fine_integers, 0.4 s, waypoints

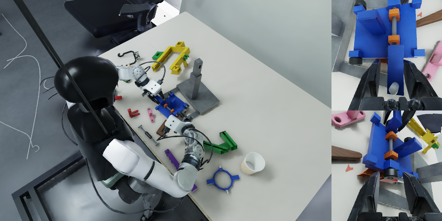R 298 -53 44, 33 83 -45, 73 7 68, 31. L 291 66 48, 25 -59 -77, -97 -9 -24, 31. Camera -35 -357 824, 34 40 -85, 76 -65 0
29751,-5344,4447,-13129,-21648,-15412,3115,29103,6562,4756,19492,-19191,9048,3092

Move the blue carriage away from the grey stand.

29984,-8479,6220,-14339,-21039,-14332,3118,28438,7103,6682,19453,-19201,9043,3192
